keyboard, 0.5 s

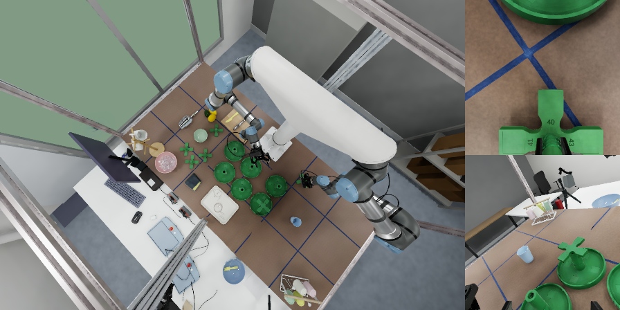R 241 1202 118, 34 44 -83, -88 46 -12, 88. L 674 1453 12, 0 100 0, -22 0 98, 24. Camera 1503, 0 98 17, 100 0 0

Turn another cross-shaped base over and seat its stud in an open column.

L> a117 r66 s5 i10 q1 l6 x24
